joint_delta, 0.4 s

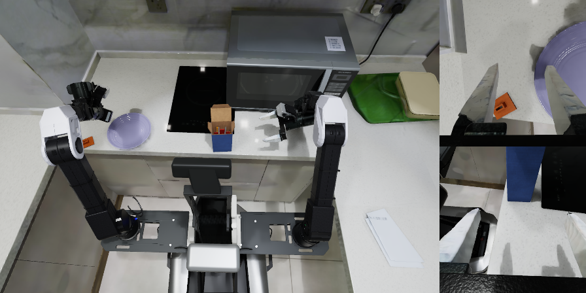R joints -1 137 -95 62 69 -104, 370 -175 127, -6 94 -35, 100 7 0, 97. L joints 18 120 -73 6 1 33, 434 488 130, 60 24 -76, -13 -91 -40, 52. Camera -147 -36 888, 49 3 -87, 4 -100 -2

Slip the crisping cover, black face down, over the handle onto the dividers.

R500500500500500500501 L585502602382468385501
